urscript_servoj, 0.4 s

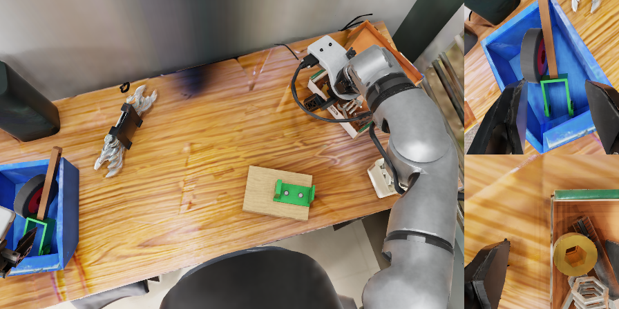R joints -79 -49 78 56 67 51 33, 373 -253 24, 28 12 -95, 33 -94 -2, 77. L joints -90 126 -97 -19 -60 20 -30, 247 305 128, 61 -20 -77, -58 -78 -25, 46. Camera 87 15 698, 30 -8 -95, -27 -96 0
servoj([-1.3762, -0.8526, 1.3569, 0.9795, 1.1705, 0.8980, 0.5682]) # right
rq_move(8) # right
servoj([-1.5780, 2.1997, -1.6918, -0.3347, -1.0432, 0.3493, -0.5236]) # left
rq_move(108) # left

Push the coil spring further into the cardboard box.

servoj([-1.4607, -0.9987, 1.3855, 0.8033, 1.1510, 0.9975, 0.5890]) # right
rq_move(77) # right
rq_move(109) # left
